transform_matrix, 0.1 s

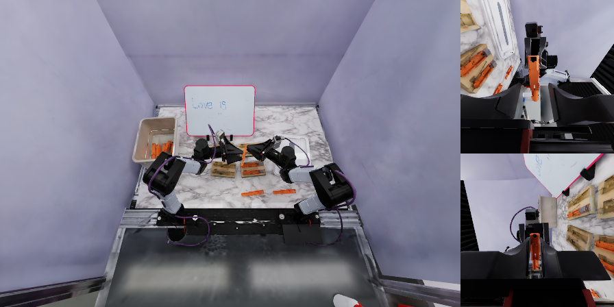R 305 -62 184, 65 76 -3, -2 -2 -100, 21. L 264 -10 187, 19 -98 -1, 0 -1 100, 66. Camera -169 40 957, 49 0 -87, -1 -100 0
right matrix: 0.760 -0.022 0.649 0.305 -0.649 -0.021 0.760 -0.062 -0.003 -1.000 -0.031 0.184; gripper: 0.021
left matrix: 0.982 -0.005 0.189 0.264 0.189 -0.006 -0.982 -0.010 0.006 1.000 -0.005 0.187; gripper: 0.066

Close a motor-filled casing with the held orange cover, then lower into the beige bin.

right matrix: 0.760 -0.022 0.649 0.305 -0.650 -0.021 0.760 -0.062 -0.003 -1.000 -0.030 0.184; gripper: 0.000
left matrix: 0.982 -0.004 0.188 0.263 0.188 -0.006 -0.982 -0.010 0.006 1.000 -0.005 0.187; gripper: 0.063
